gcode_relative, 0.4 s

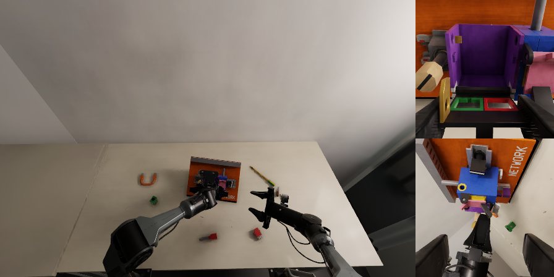R 265 -177 184, 57 70 -43, -67 9 -74, 69. L 340 3 142, 56 -8 -82, -14 -99 1, 63. Camera -52 34 926, 67 -2 -74, -1 -100 2

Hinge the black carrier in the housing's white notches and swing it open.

T1 G91 G1 X0.0 Y0.0 Z0.0 A0.0 B0.0 C0.0 S69.6
T2 G91 G1 X-4.4 Y1.3 Z-2.4 A-0.6 B-6.4 C0.4 S22.2
